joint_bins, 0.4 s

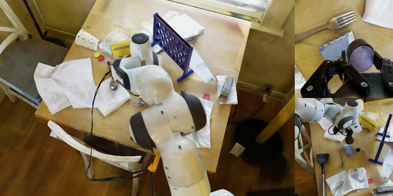R joints 27 39 -13 -98 10 133 55, 640 180 78, -4 -2 -100, 70 72 -4, 53. Camera -84 164 1367, 45 0 -89, 0 -100 0

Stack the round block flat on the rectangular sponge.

122 131 130 118 130 140 120 40
